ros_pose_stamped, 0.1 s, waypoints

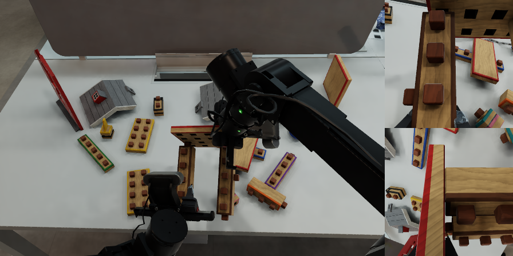R 384 -33 223, 39 25 -89, -92 7 -38, 16. L 303 45 121, 91 -24 -34, -16 -96 24, 31. Camera -1 -1 701, 64 4 -77, 2 -100 -3
right_pose: {position: {x: 0.3840, y: -0.0328, z: 0.2229}, orientation: {x: -0.679, y: 0.696, z: -0.048, w: 0.231}}
right_gripper: {position: 0.0155}
left_pose: {position: {x: 0.3025, y: 0.0452, z: 0.1213}, orientation: {x: 0.819, y: 0.000, z: 0.555, w: 0.147}}
left_gripper: {position: 0.0313}

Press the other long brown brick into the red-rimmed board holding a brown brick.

right_pose: {position: {x: 0.3879, y: -0.0343, z: 0.2225}, orientation: {x: -0.679, y: 0.694, z: -0.052, w: 0.232}}
right_gripper: {position: 0.0000}
left_pose: {position: {x: 0.3077, y: 0.0420, z: 0.1224}, orientation: {x: 0.820, y: -0.005, z: 0.552, w: 0.150}}
left_gripper: {position: 0.0000}
